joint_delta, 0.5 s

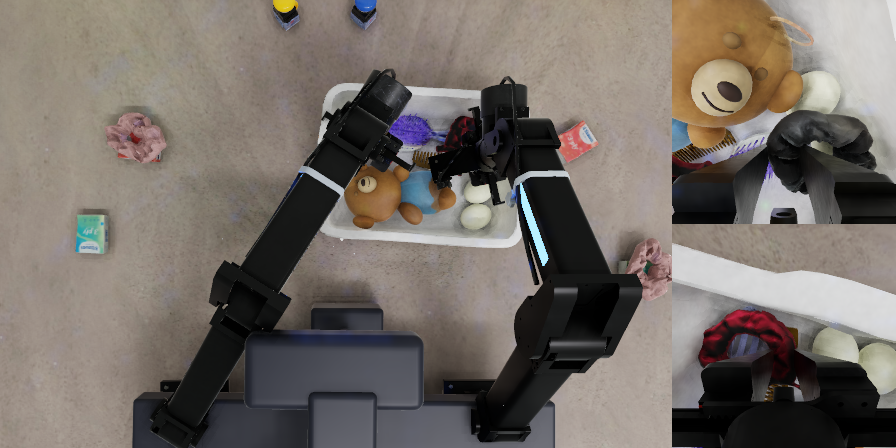R joints 1 133 96 -51 5 -103, 446 -261 35, 6 -9 -99, -97 -24 -3, 20. L joints -33 154 140 -64 6 1, 467 -62 63, 13 -21 -97, 55 83 -10, 27. Camera 304 16 853, 2 -1 -100, 1 -100 2

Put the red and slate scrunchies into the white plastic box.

R500501501497498496523 L501497492508504500522
